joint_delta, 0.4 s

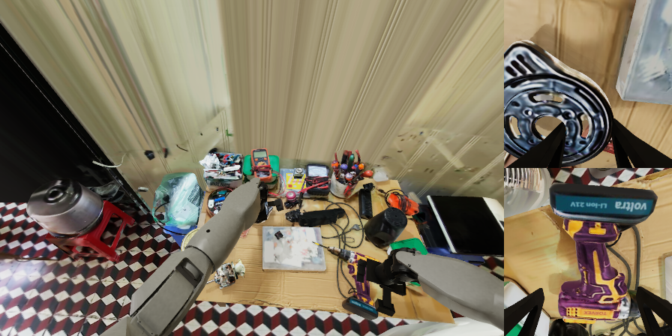R joints -12 -65 60 106 58 21 55, 326 -324 108, 1 0 -100, 33 94 0, 90. L joints 29 10 -44 -54 -50 32 68, 587 55 51, 0 -2 -100, -99 -10 0, 43. Torso joints -275. Base. Camera 159 63 936, 62 1 -79, 0 -100 -2

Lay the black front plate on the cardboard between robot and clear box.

L468547479375484531551472 B500500500
